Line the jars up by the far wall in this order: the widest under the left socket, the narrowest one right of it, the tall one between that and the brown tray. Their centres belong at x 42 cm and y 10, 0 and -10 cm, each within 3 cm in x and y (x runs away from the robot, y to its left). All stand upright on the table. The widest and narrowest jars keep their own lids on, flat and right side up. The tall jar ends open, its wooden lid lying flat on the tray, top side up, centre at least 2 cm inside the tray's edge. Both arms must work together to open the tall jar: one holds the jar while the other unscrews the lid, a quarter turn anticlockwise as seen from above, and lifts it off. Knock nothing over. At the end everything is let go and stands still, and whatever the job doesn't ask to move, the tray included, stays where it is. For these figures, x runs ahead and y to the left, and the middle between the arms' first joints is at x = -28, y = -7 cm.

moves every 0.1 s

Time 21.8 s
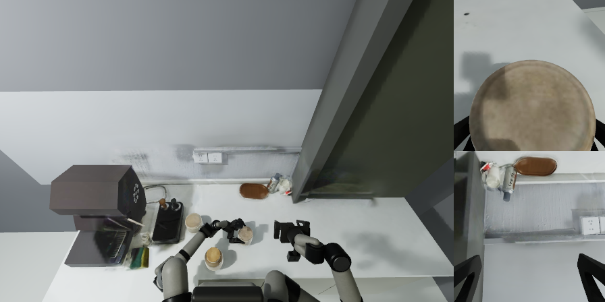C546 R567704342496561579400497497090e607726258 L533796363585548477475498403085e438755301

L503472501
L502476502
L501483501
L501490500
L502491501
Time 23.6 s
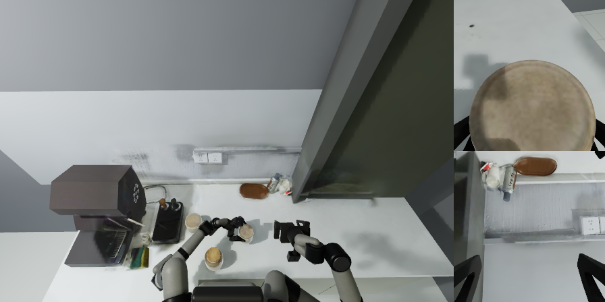C546 R567704342496561579400497497090e607726258 L533790363585547477475499403085e436754302

L501495501
L501495501
L501495501
L501495501
L501496500
L501497500
L501498500
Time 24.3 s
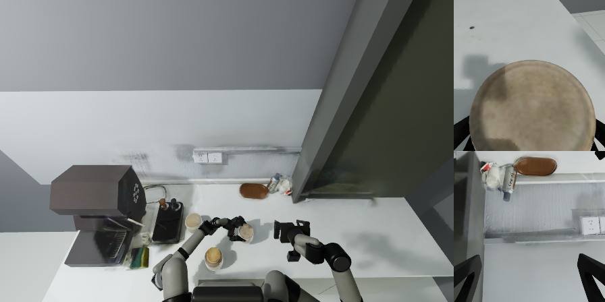C546 R567704342496561579400497497090e607726258 L534790363585547477475499403085e436754302

L501498500
L501498500
L501498500
L501498500
L501498500
L501498500
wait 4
L499500503500498500490
L497500506
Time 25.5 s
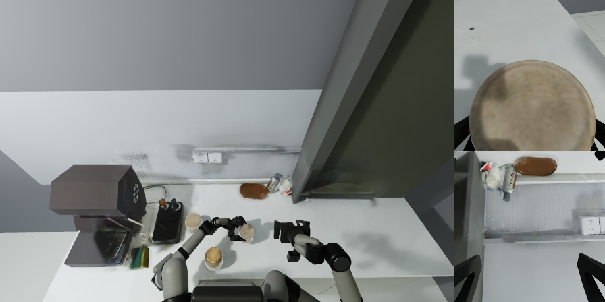C546 R567704342496561579400497497090e607726258 L534789363585547477475499403085e436754302

L493500513500494500490
L489501520500491501490
L484502528500487501490
L480502532500485500490
L475503541500481500490
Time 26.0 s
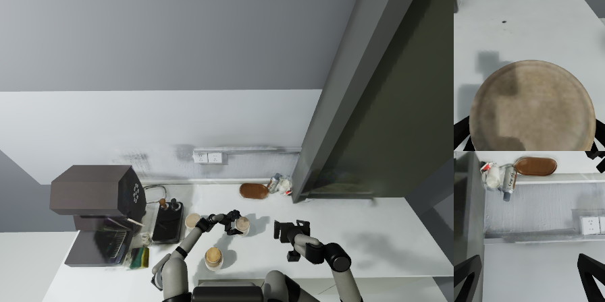C546 R567704342496561579400497497090e607726258 L528788375588547493492499400085e436754302

L472504545500479500490
L470505550499477501490
L470504551499476500490
L469503552500476500490
L468502552500476500490
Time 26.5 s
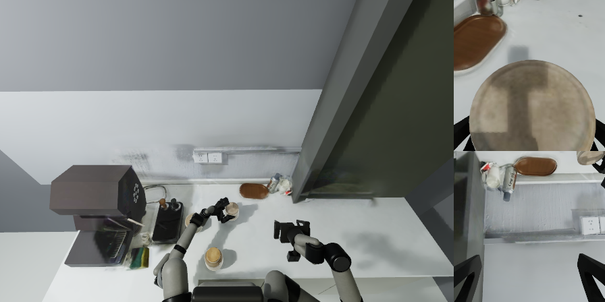C546 R567704342496561579400497497090e607726258 L513789400584547527532498405085e438755303

L467503550500476500490
L467501550501476500490
L468500548501476501490
L469500546501476501490
L473499542501477501490
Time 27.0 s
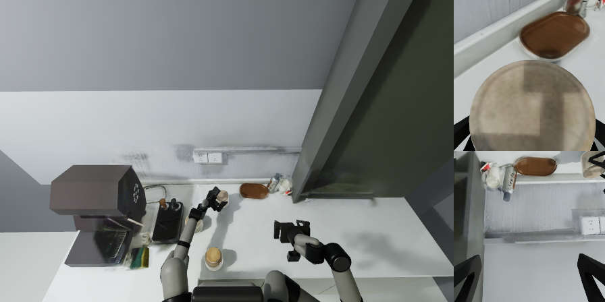C546 R567704342496561579400497497090e607726258 L497790423566547558567497426085e447756308

L474501539501477501490
L479501532501477501490
L482501528501476501490
L486503523500477501490
L489505519500477501490
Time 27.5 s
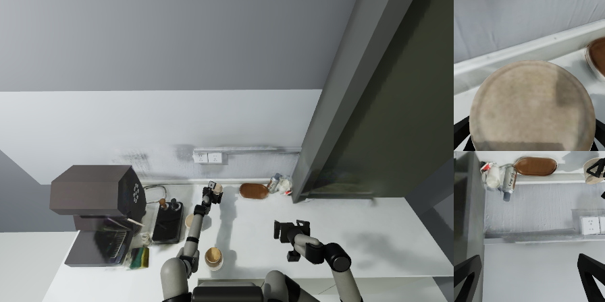C546 R567704342496561579400497497090e607726258 L488791436541548578589497455085e457756313

L491506516500477501490
L494506514501478501490
L497509511501484501490
L499508509502488502490
L497508508502492502490
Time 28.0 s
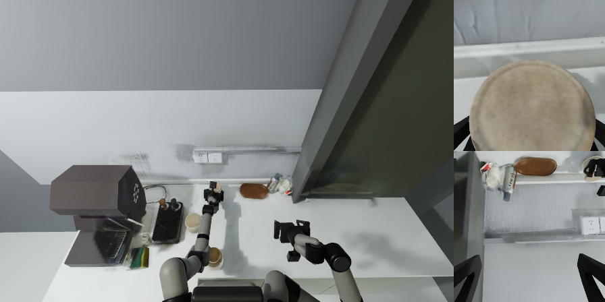C546 R567704342496561579400497497090e607726258 L486798442513549586599497487085e470752317

L498509507502496502490
L498509504
L497511501
L496510498
L496510496e504501499
